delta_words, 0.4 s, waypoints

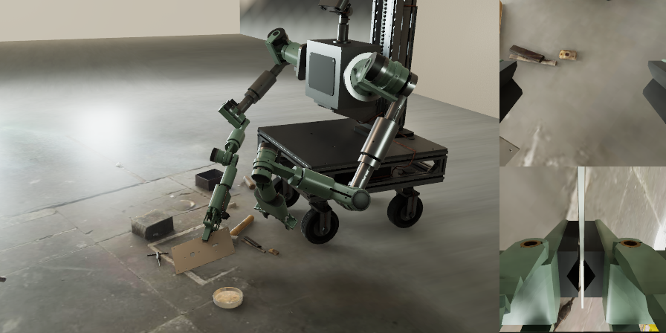R -155 847 1574, -29 63 -72, -23 -78 -58, 2. L 96 737 1483, 19 74 64, 82 24 -52, 74. Camera 946, 0 34 94, 100 0 0

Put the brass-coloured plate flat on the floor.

R right 8 down 29 away 13 tipaway 0 open 13 L right 0 open 1
